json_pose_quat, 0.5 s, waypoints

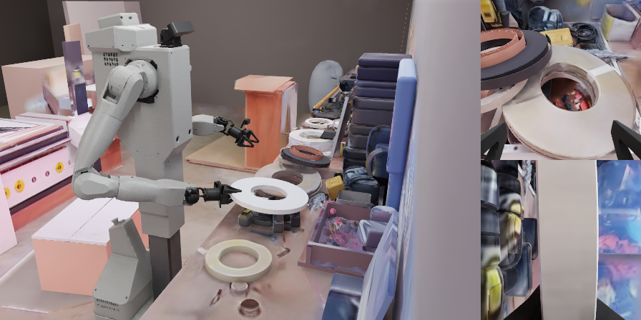R 410 -29 128, 88 48 -4, 4 2 100, 23. L 333 434 215, 91 -1 -40, -1 -100 0, 89. Camera 991 -1667 922, -31 89 -34, 94 33 0
{"right": {"position": [0.410, -0.029, 0.128], "rotation": [0.352, 0.370, 0.620, 0.595], "gripper": 0.023}, "left": {"position": [0.333, 0.434, 0.215], "rotation": [0.005, 0.838, -0.006, 0.546], "gripper": 0.089}}

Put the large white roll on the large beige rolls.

{"right": {"position": [0.434, 0.112, 0.133], "rotation": [0.349, 0.368, 0.614, 0.605], "gripper": 0.000}, "left": {"position": [0.332, 0.434, 0.214], "rotation": [0.007, 0.837, -0.007, 0.547]}}
